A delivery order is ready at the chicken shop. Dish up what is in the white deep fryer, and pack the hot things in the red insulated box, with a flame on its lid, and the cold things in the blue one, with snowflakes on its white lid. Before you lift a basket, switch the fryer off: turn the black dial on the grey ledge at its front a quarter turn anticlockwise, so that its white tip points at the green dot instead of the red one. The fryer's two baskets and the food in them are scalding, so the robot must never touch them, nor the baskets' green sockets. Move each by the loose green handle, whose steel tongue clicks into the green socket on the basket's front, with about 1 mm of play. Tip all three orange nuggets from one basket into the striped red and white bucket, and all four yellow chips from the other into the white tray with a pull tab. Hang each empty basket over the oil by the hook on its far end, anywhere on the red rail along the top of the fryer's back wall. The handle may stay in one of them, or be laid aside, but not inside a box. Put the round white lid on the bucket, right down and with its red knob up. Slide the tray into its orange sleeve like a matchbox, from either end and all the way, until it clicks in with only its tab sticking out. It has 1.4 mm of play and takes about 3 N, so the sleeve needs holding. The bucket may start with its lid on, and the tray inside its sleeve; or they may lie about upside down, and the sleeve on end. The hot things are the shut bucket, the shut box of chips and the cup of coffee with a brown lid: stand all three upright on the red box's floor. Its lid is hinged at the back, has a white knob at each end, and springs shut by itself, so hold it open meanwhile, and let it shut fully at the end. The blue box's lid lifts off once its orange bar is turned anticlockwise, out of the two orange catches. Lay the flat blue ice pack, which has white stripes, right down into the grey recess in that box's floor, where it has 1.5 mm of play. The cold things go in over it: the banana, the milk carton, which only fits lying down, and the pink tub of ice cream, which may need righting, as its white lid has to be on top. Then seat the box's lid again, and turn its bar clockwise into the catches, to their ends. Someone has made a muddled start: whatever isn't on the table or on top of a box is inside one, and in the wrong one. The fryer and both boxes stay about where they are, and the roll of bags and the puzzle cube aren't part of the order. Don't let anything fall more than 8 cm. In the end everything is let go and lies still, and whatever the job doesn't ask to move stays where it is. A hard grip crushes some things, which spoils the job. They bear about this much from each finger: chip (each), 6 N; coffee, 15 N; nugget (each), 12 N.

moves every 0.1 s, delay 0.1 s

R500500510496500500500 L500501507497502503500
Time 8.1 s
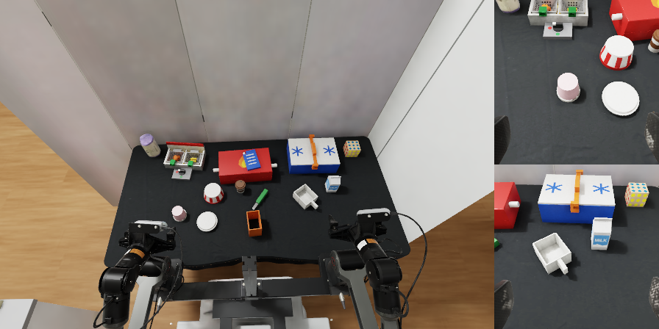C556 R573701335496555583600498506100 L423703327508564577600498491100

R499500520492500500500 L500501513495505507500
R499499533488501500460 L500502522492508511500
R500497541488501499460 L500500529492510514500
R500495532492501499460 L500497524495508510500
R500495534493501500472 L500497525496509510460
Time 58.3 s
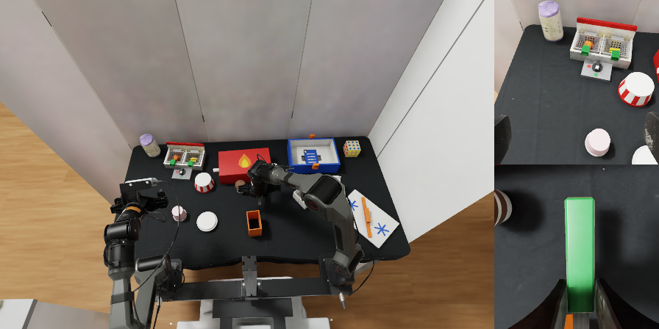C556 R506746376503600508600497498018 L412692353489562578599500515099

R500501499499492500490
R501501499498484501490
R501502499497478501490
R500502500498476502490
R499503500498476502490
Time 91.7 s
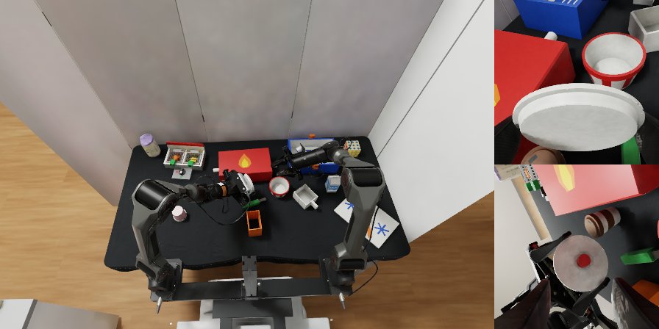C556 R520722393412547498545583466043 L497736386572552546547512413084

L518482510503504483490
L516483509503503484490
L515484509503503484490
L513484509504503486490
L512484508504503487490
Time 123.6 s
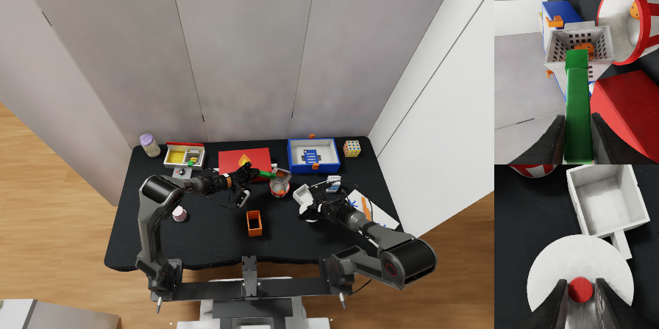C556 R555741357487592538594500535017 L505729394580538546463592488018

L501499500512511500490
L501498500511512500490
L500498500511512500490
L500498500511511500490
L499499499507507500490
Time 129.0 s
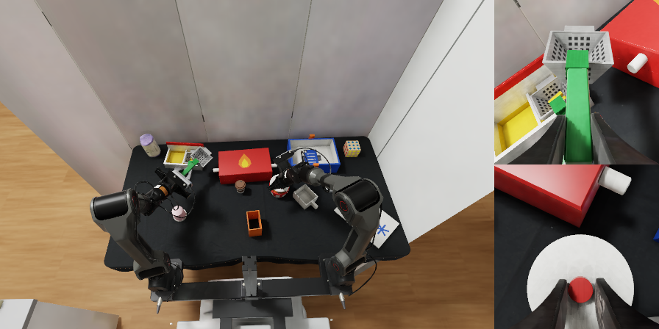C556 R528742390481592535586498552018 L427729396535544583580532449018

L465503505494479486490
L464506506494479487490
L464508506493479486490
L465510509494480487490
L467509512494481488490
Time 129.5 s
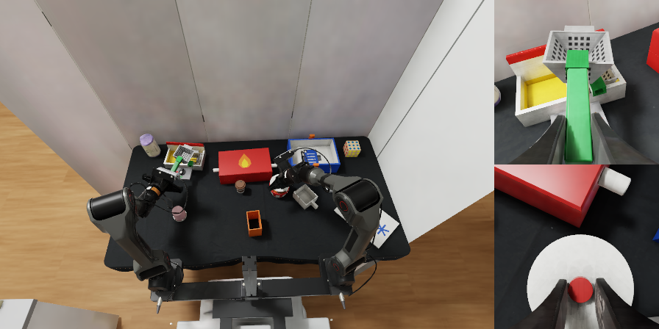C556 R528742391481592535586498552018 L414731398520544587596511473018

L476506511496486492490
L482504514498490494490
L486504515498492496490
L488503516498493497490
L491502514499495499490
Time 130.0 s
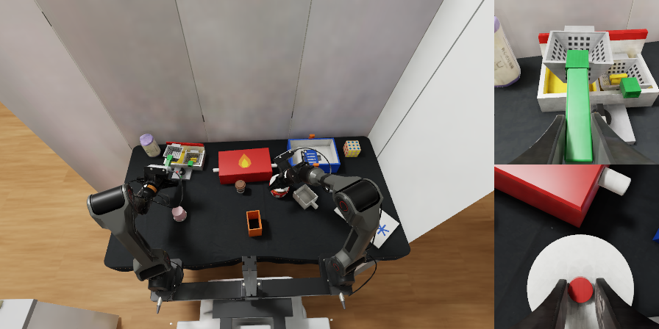C556 R528742391481592535586498552018 L407733402512546588599500487018

L496502513
L499501512
L500501512
L500501512
L500501511
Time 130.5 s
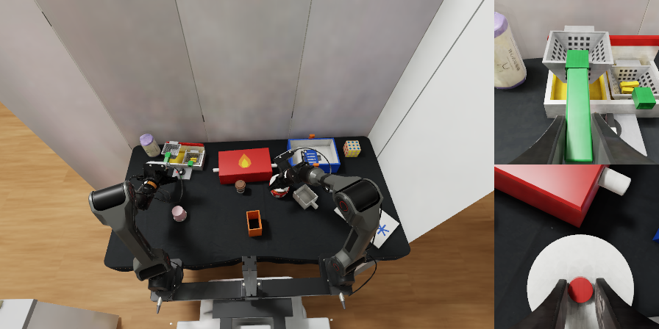C556 R528742391481592535586498552018 L406734406510546588599499490018

L500500508
L499500505
L499500504
L499500504
L499500504
L499499503
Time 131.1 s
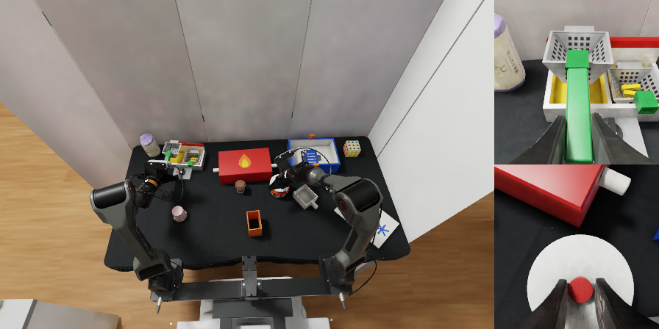C556 R528742391481592535586498552018 L406734408509546588600499490018

L499499502
hold
hold
hold
hold
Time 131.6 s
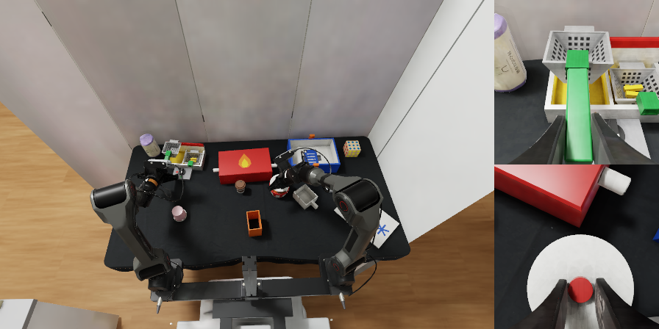C556 R528742390481592535586498552018 L405735408509547588600499491018

R500504499500501501490 L501500503501499500490
R499508498501501502490 L502501506501497500490
R499510499 L502503506501497500490
R500511500 L501506505501497499490
R500511500 L500508502
R501512500 L500508501
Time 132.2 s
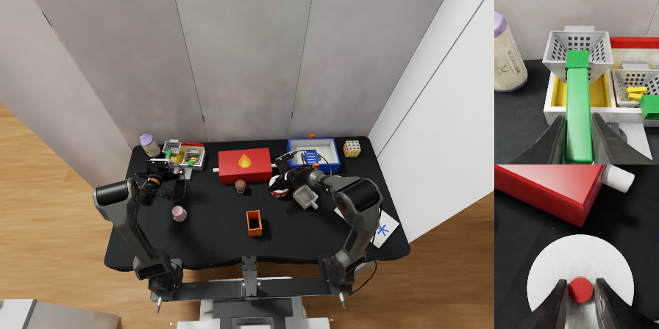C556 R527744390479591537586499551018 L406736410506547588600500494018

R501511500 L500504501
R501508500 L501506500
R501506500 L501508499
R501504499 L500507499
R501504499 L501504499
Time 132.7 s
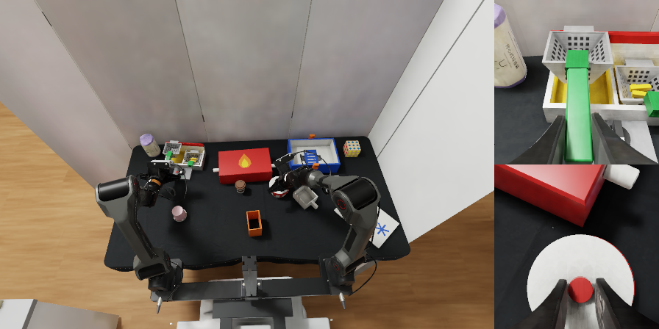C556 R527746390479591537586499551018 L406739410505546589600499494018

R501504499 L501502498
R501503500 L500502498
L501502498
L501502498
L500502498
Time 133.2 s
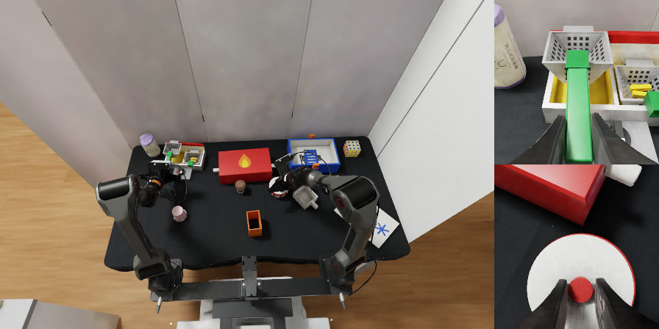C556 R527747390479591536586499551018 L406739410505545589600499494018

L500501498
L500501498
hold
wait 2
R500500499500500500515 L500502493
R500500500500500500515 L499503487
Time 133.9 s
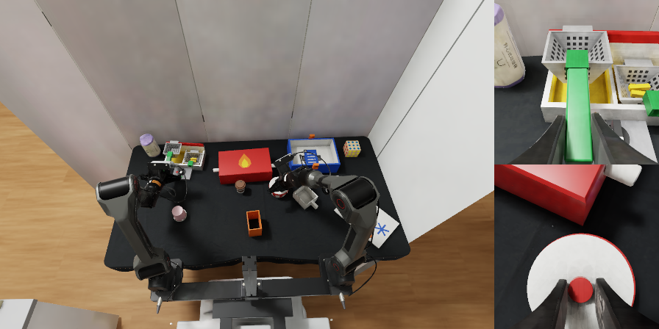C556 R527747390479591536586499551019 L406739410506545589600499494018

R501500500500500500512 L499504480
R500499500 L499503477
R503486495 L499502475499501501490
R505473489 L499501474
R509464485 L506503473
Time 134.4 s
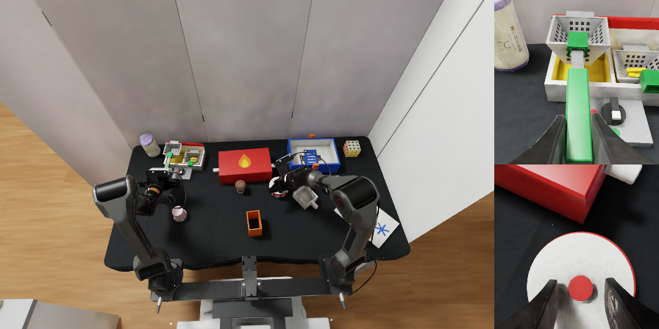C556 R527746389479591536586499551032 L405741402505546589600498495018

R512461482 L513503473499501502490
R517464480500502501500 L524506477498502502490
R521467479500504501500 L533508481497502501490
R525469479500505502500 L537509484496502501490
R518480486500504501500 L525506489497501501490
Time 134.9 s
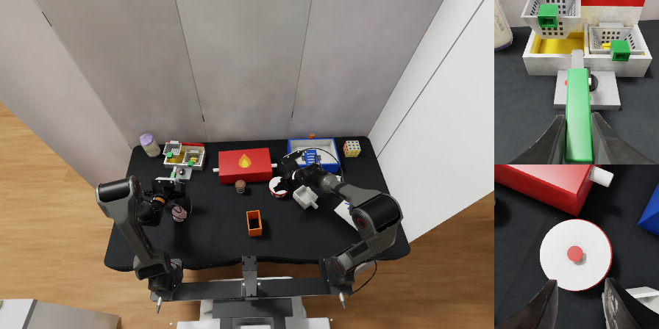C556 R533730383479590539587500549032 L414744392507548587600499492018

R520481485501505501500 L520508495497501501490
R525479483502506502500 L520510499
R531474481503508503500 L524514499497501501490
R533474480504510503500 L517512505497500501490
R532475479505510502500 L509508511
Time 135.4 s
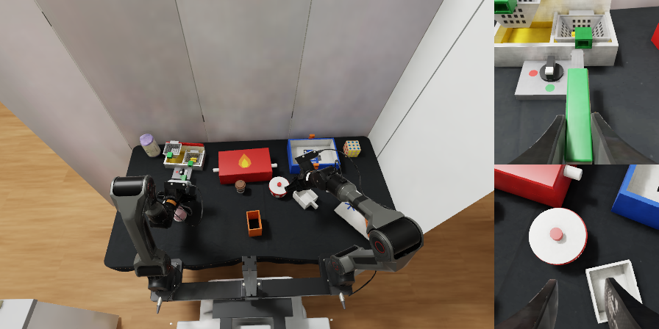C556 R543721378479587544591501540032 L425747390509551586599500490018

R533476479506510502500 L504505517
R534476479506511502500 L503506511
R535477479507512502500 L502507504496500500490
R533478479507512502500 L501507500496500500490
R533479478508512501500 L501507499496500500490
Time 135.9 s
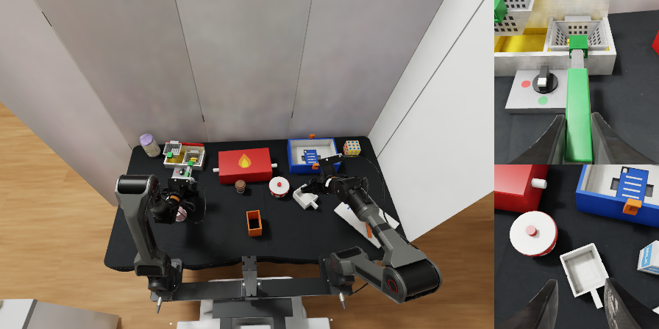C556 R558709370485581557597502523032 L426747395508550586600501490018

R533479478509513501500 L501505500
R528482480508511500500 L501505500
R525484482508511500500 L501504500
R521486484507510499500 L501502500
R519488485506509499500
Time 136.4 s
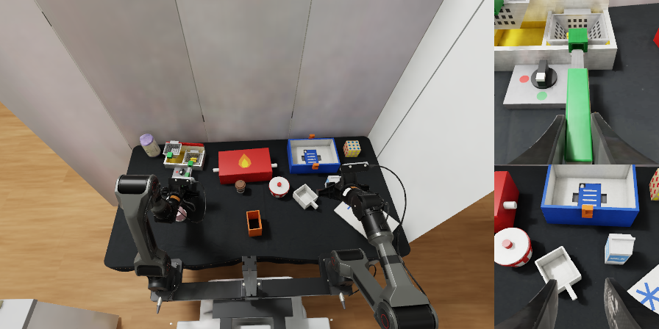C556 R569701363494572569600502507032 L426748395508553585600501490018

R517490487505508499500
R512495491503505499500
R509496492503504499500
R507496493503504499500
R507496493503504499500
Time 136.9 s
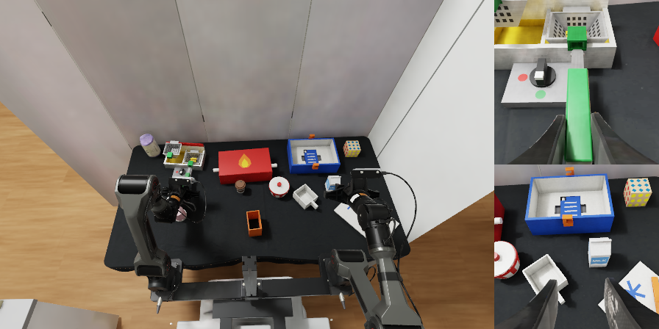C556 R574698360500568574600501499032 L426749395508553584600500490018

R508496493502505500500
R508496493502504499500
R508496493502504499500
R507496493502504499500
R505498495501502499500
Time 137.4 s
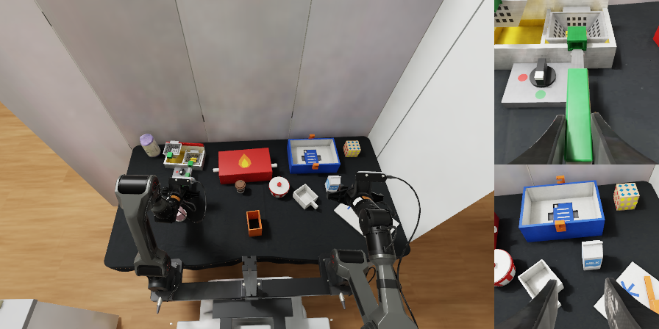C556 R577696358504565576600502493032 L426749395508553584600500490018

R504500496
R503501497
R500500498
R500500498
R499500498
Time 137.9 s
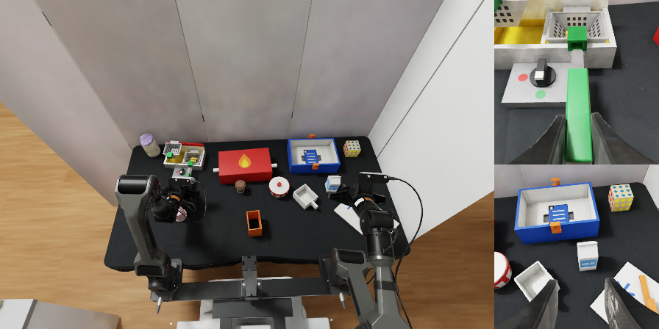C556 R578695358506564577600501491032 L426749395508553584600500490018

hold
hold
hold
hold
hold
L499499501500500499490
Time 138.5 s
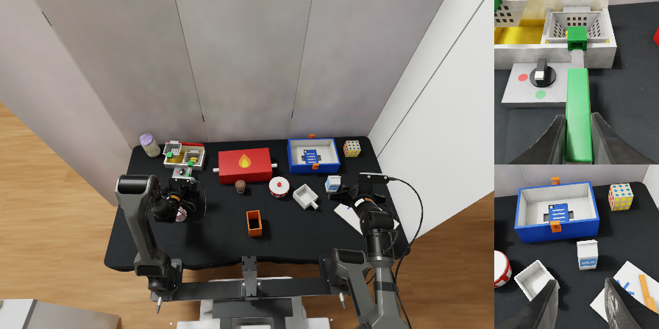C556 R578695357506564576600501491032 L426749395508553584600500490018

L500499502
L500499503
L500499503
L500499503
L500499503
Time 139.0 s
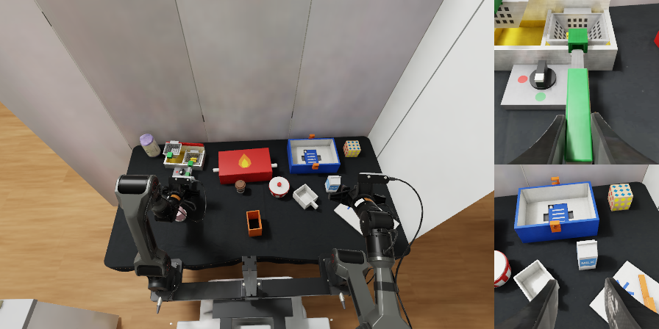C556 R578695357506564576600501491032 L426749396508553584600499491018

L500500503
L500500503
L500500503
L500500502
L500500502
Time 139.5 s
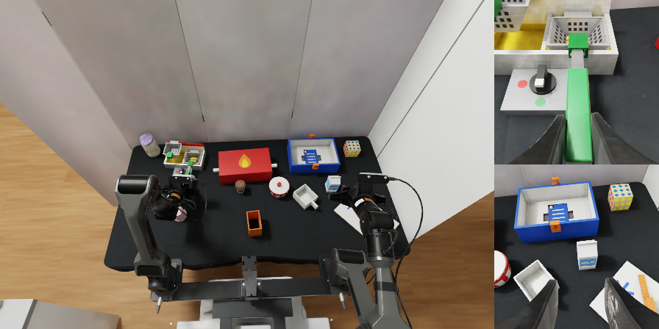C556 R578695357506564576600501491032 L426748397508553585600499491018

L500500503
L500500503
L501500504
L501500505
L501500507
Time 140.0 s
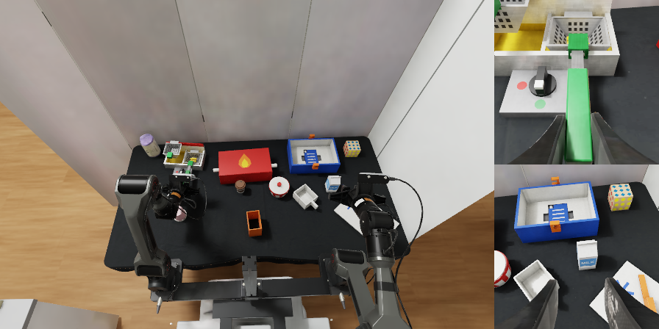C556 R578695357506564576600501491032 L426748398508553584600500491018

L501500509
L501500509
L502500510
L502500509
L502500509
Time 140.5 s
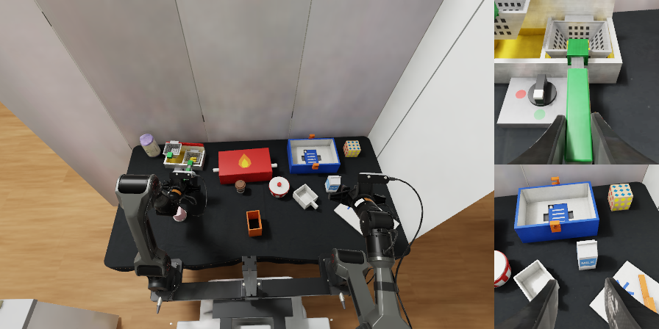C556 R578695357506564576600501491032 L426748401508553584600500491018

L502500509
L502500508
L502500508
L502500508
L502500507
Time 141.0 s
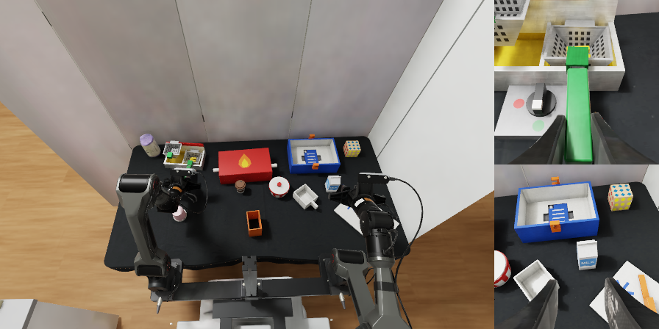C556 R578695357506564576600501491032 L426748404508553584600500491018

L502500506
L502500506
L501500505
L501499505
L500500500
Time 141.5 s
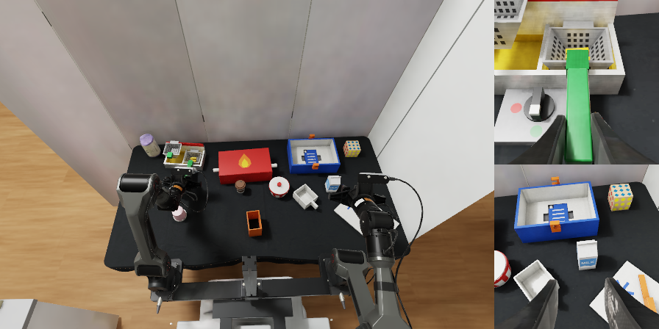C556 R578695357506564576600501491032 L427749405508554584600500491018

L500500500500500500490
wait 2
L500501499503500500490
L500502498506500499490
L500495498507500499490
L499488498506500499490
L499483498503500500490
L499477499
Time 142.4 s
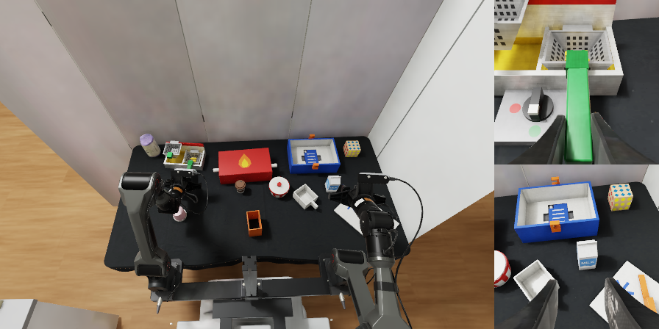C556 R578695357506564576600501491032 L427748405508550586600499491018

L499473500
L499472500
L499479500
L500487500
L500492500
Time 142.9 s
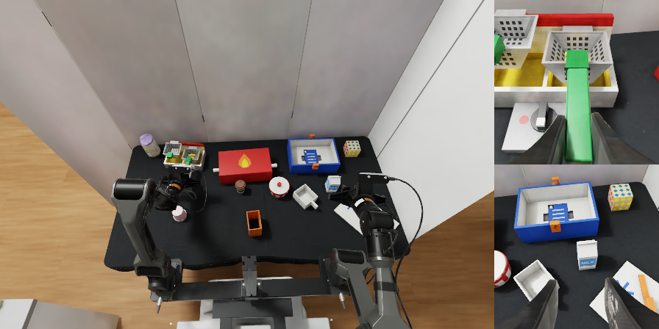C556 R578695357506564576600501491032 L427741405508550586600499491018

L500493501
L500492501
L500492501503500500490
L500493501
L500495501
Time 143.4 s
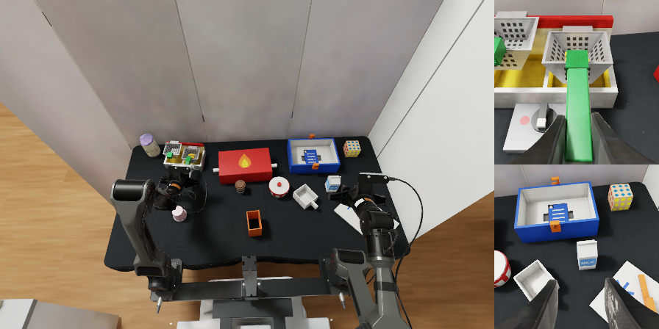C556 R578695357506564576600501491032 L427740404508550586600500491018

L500496501
L500497501
L500497501
hold
hold
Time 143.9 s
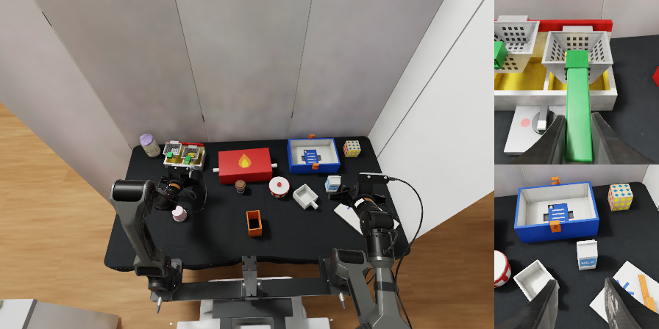C556 R578695357506564576600501491032 L427740405508549587600500491018

hold
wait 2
L511493492503502499490
L522486484506504499490
L521486485506504499490
L525486485505505499490
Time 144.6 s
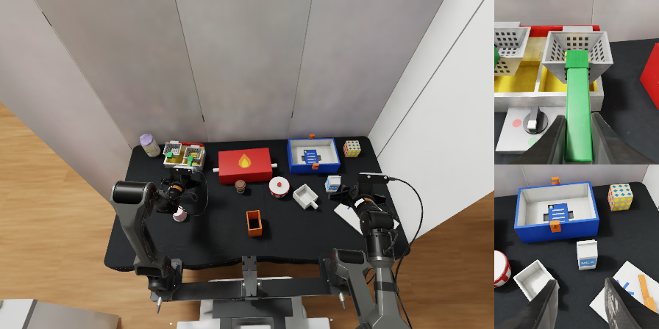C556 R578695357506564576600501491032 L432736401512544589599499487018

L529487485504506499490
L535486482504507499490
L527490486503506499490
L528492487502506499490
L532492486502507499490
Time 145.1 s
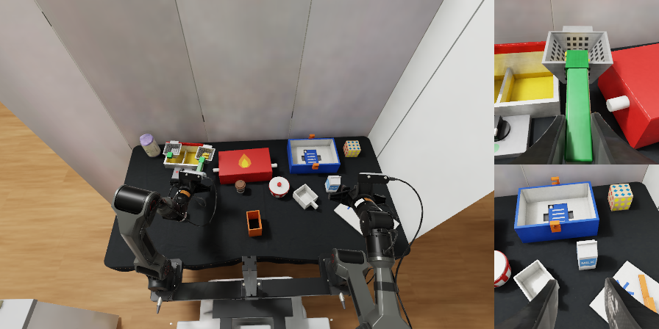C556 R578695357506564576600501491032 L444731396520540590598499479018

L537492484502509498490
L528494487501507499490
L529496487500507499490
L533497486499508499490
L538498483498509500490
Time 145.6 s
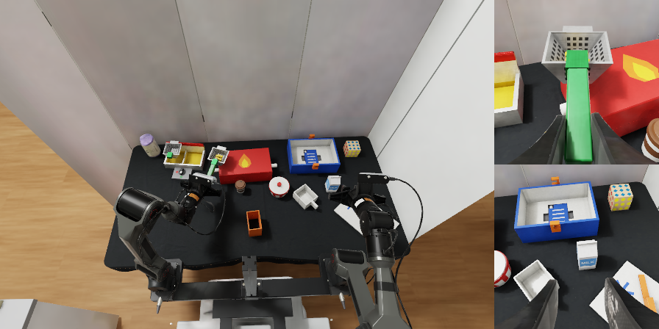C556 R578695357506564576600501491032 L458728390531537588594497467018

L530500487498507500490
L531501488498507500490
L534501487498508500490
L540501485497509500490
L532502488497507501490
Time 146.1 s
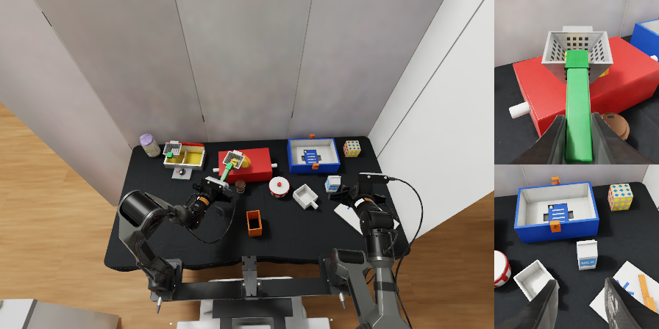C556 R578695357506564576600501491032 L473727384542537583590497456018

L532503488497507501490
L535504486496507501490
L540504483496508501490
L532506486496507501490
L531508486496506502490
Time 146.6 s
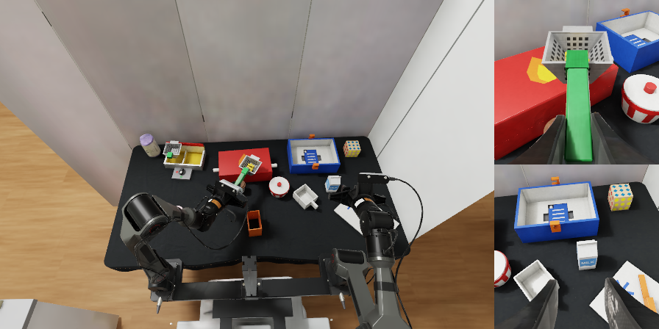C556 R578695357506564576600501491032 L487726378551538577585495447018

L534509484495506502490
L540509481495507502490
L532508485495506502490
L532509485495506502490
L534510484494505501490
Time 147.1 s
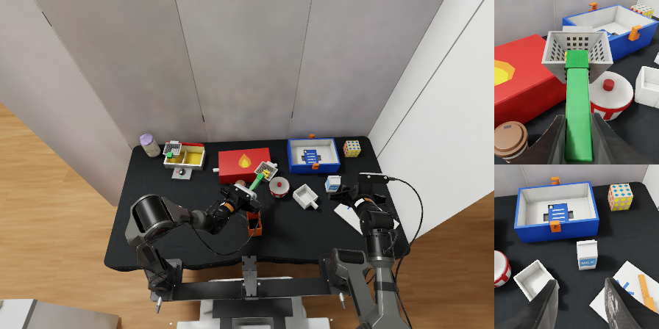C556 R578695357506564576600501491032 L499726373556541572581493441018

L540511481494506501490
L531510484495505502490
L532510484495505502490
L535511482494504501490
L540511479493505500490
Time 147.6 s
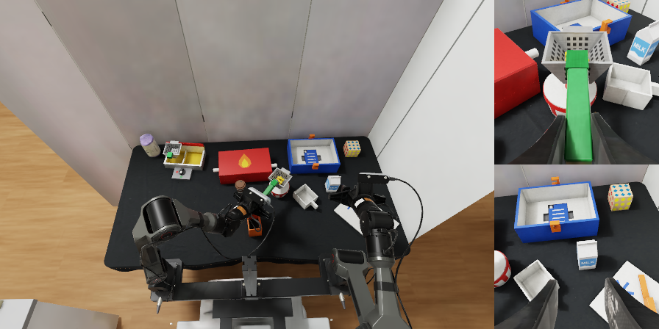C556 R578695357506564576600501491032 L514728366561544566577489437018

L531510483494504501490
L531510483494504500490
L535511482493504499490
L540511479492504499490
L532510482493504499490
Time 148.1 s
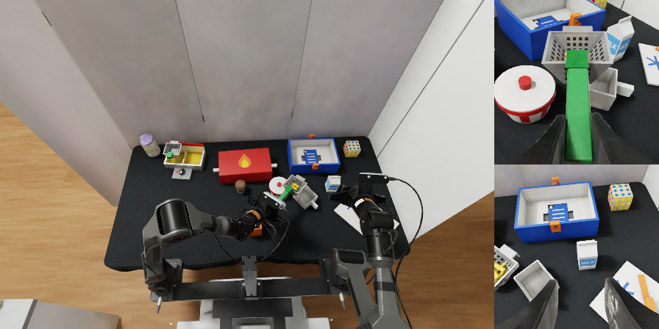C556 R578695357506564576600501491032 L526729361564546561574483435018

L528510484492503498490
L525511486491502497490
L525511486490502497490
L522510487491502497490
L518509489492502498490
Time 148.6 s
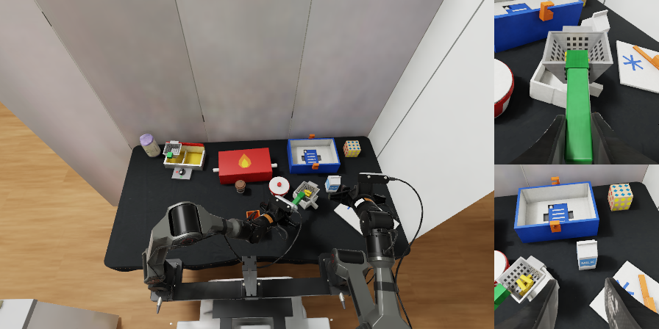C556 R578695357506564576600501491032 L536731356568548556572474436018

L515508491494502498490
L513507492495502499490
L512507492494502498490
L513507492493503497490
L513507492492503496490
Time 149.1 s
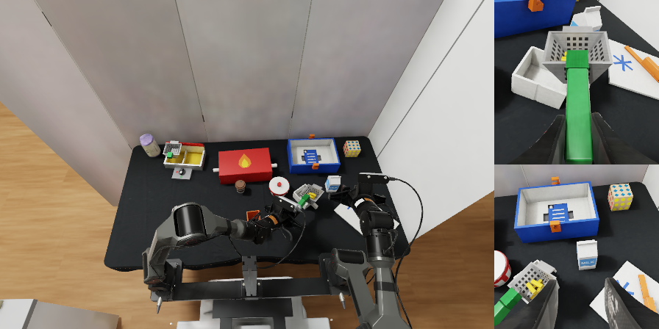C556 R578695357506564576600501491032 L541733354570548553571464439018

L513507492491503495490
L510507495494502497490
L507506497496502499490
L504505498
L504504499
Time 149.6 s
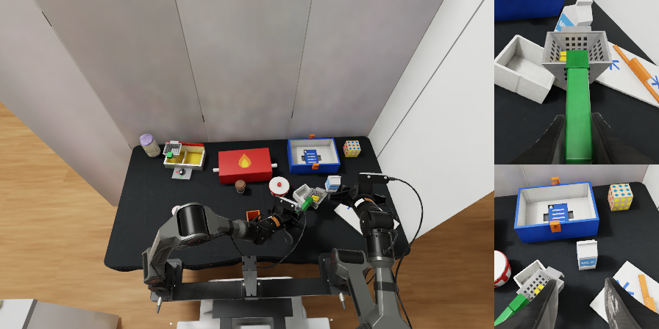C556 R578695357506564576600501491032 L543734352573548549568456441018

L503504499
L503504499
L502504499
L502503499
L501502500
